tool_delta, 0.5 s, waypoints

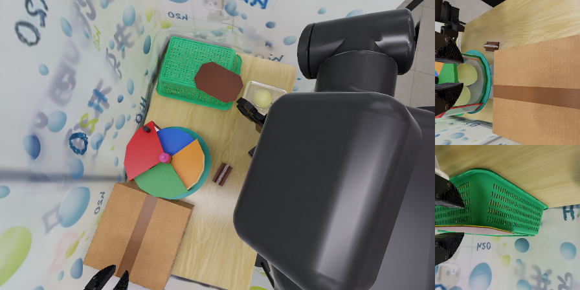R 91 869 303, -68 16 71, -11 -99 11, 34. L -241 593 -224, 25 82 52, -93 6 35, 27. Camera 973, 0 99 16, 100 0 0

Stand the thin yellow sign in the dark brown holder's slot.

R500511539500500500499 L500500500500500500501
